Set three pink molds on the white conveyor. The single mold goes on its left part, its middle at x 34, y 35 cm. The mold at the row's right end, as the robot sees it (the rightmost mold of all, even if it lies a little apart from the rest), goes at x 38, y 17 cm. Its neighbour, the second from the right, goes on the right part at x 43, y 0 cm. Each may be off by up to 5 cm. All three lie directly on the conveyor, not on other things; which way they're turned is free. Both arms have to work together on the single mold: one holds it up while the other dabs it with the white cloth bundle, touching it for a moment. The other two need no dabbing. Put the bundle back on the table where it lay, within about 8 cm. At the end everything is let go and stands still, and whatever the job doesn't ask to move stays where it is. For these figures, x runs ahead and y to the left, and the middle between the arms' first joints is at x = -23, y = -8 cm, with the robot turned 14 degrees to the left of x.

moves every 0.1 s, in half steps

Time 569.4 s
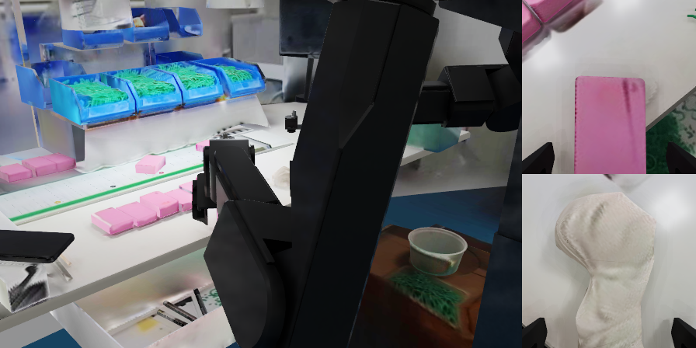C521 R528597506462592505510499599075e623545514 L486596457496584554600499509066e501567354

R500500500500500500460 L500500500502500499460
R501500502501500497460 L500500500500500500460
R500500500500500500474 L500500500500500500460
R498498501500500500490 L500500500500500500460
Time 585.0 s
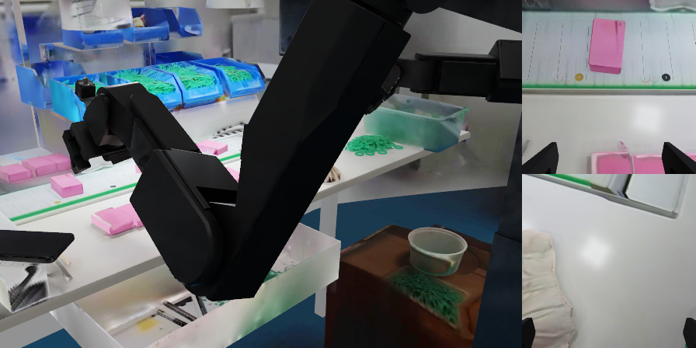C521 R543573535441574533548499588099e648534512 L427573464453573550573500568068e484562374

hold
hold
hold
hold
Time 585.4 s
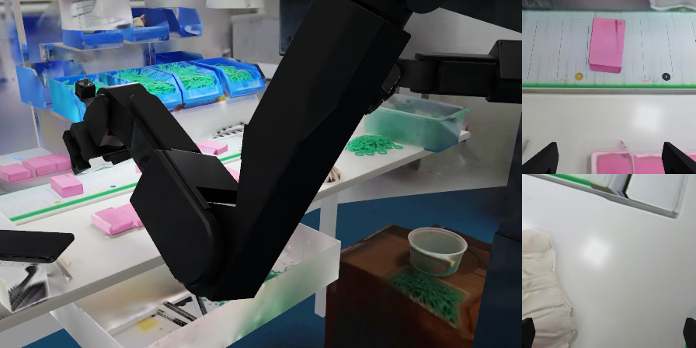C521 R543573535441574533548499588099e648534512 L427573464453573549573500568068e484562374

hold
hold
hold
hold
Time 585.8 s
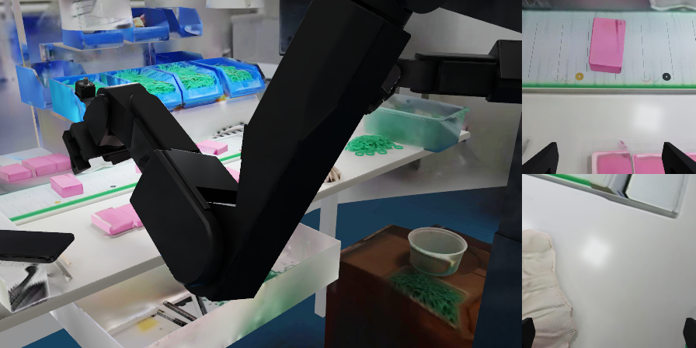C521 R543573535441574533548499588099e648534512 L427573464453573549573500568068e484562374

hold
hold
hold
hold
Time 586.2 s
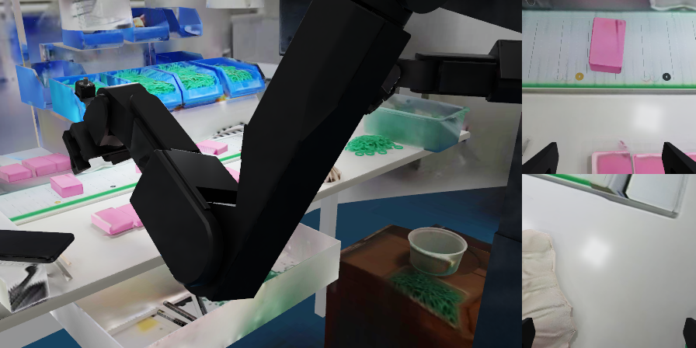C521 R543573535441574533548499588099e648534512 L427573464453573549573500569068e484562374

done
